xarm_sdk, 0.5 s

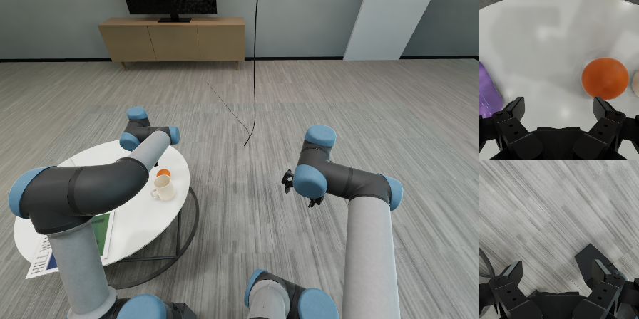R 323 -248 252, -1 -1 -100, -67 -74 1, 85. L 678 406 103, 3 5 -100, -89 -44 -5, 84. Camera -90 -20 881, 70 -2 -72, -3 -100 0
right.set_servo_cartesian([322.6, -248.1, 251.7, 179.3, 0.2, -42.3])
right.set_gripper_position(850)
left.set_servo_cartesian([678.5, 406.1, 102.7, -177.2, 1.6, -63.5])
left.set_gripper_position(844)

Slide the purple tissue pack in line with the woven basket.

right.set_servo_cartesian([322.6, -248.1, 251.6, 179.3, 0.2, -42.3])
left.set_servo_cartesian([710.0, 421.0, 100.8, -173.7, -0.8, -29.8])
left.set_gripper_position(845)
